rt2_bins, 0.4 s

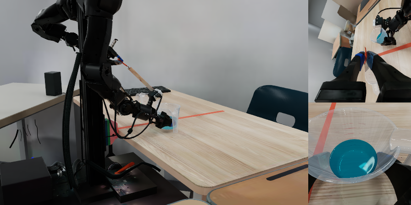R 273 -87 30, 92 -4 -39, -4 -100 0, 82. L 166 119 245, 44 -87 -25, -60 -7 -80, 4. Camera -338 -1091 387, 46 85 -24, 88 -48 0

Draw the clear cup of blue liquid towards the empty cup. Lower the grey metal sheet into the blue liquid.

0 109 134 127 127 128 168 43 130 113 131 123 132 84 255
